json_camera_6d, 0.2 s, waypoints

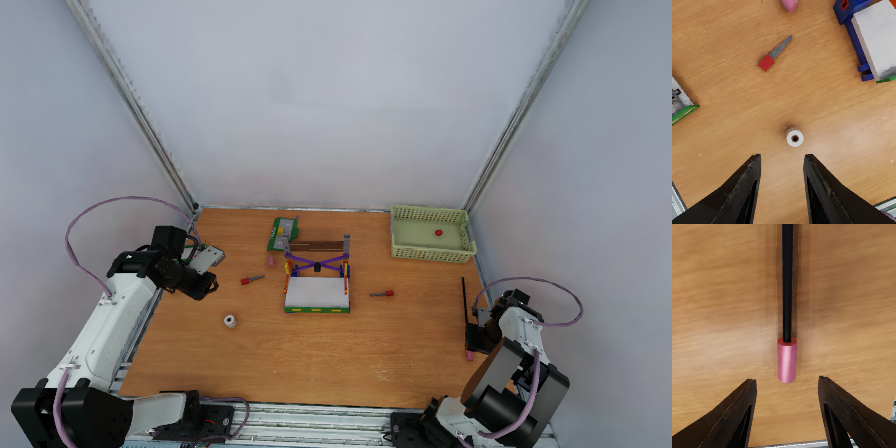R 398 357 799, 0 64 77, 98 17 -14, 42. L -344 167 759, 16 36 92, 89 35 -29, 30. Camera 895, 0 -63 -77
{"right": {"position": [0.398, 0.357, 0.799], "rotation": [0.219, -0.747, 0.628, 0.976, 0.171, -0.137], "gripper": 0.042}, "left": {"position": [-0.344, 0.167, 0.759], "rotation": [0.426, -0.865, 0.263, 0.890, 0.350, -0.292], "gripper": 0.030}}

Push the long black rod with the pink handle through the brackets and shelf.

{"right": {"position": [0.398, 0.362, 0.803], "rotation": [0.214, -0.746, 0.630, 0.977, 0.169, -0.132], "gripper": 0.042}, "left": {"position": [-0.344, 0.167, 0.759], "rotation": [0.426, -0.865, 0.263, 0.890, 0.350, -0.292], "gripper": 0.030}}
